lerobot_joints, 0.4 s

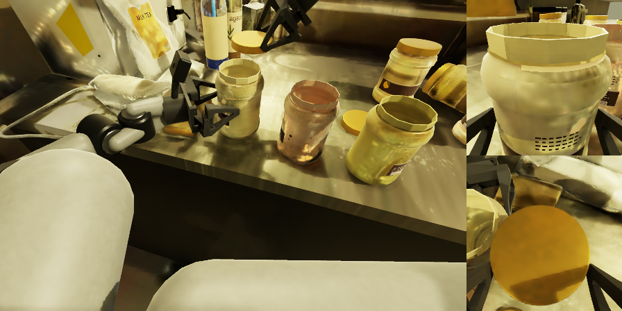R joints -80 27 -51 -68 33 22 -77, 599 2 185, -3 68 -73, 100 7 2, 87. L joints -5 71 -12 -131 59 -2 -37, 492 80 93, 35 -94 -4, -94 -35 0, 89. Torso joints 560. Base. Camera 63 59 377, 68 1 -73, 1 -100 0
{"right_j1.pos": -79.5, "right_j2.pos": 26.7, "right_j3.pos": -51.0, "right_j4.pos": -67.6, "right_j5.pos": 33.0, "right_j6.pos": 22.3, "right_j7.pos": -76.9, "right_grip.pos": 96, "left_j1.pos": -4.8, "left_j2.pos": 71.2, "left_j3.pos": -11.6, "left_j4.pos": -131.5, "left_j5.pos": 59.1, "left_j6.pos": -2.2, "left_j7.pos": -37.5, "left_grip.pos": 98, "t1.pos": 560.0, "forward.pos": 0.0, "left.pos": 0.0, "turn_left.pos": 0.0}

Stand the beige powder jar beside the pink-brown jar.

{"right_j1.pos": -74.9, "right_j2.pos": 28.0, "right_j3.pos": -54.6, "right_j4.pos": -71.7, "right_j5.pos": 34.5, "right_j6.pos": 23.7, "right_j7.pos": -67.9, "right_grip.pos": 75, "left_j1.pos": -1.6, "left_j2.pos": 76.4, "left_j3.pos": -9.7, "left_j4.pos": -133.3, "left_j5.pos": 61.4, "left_j6.pos": -5.5, "left_j7.pos": -38.0, "left_grip.pos": 75, "t1.pos": 560.0, "forward.pos": 0.0, "left.pos": 0.0, "turn_left.pos": 0.0}
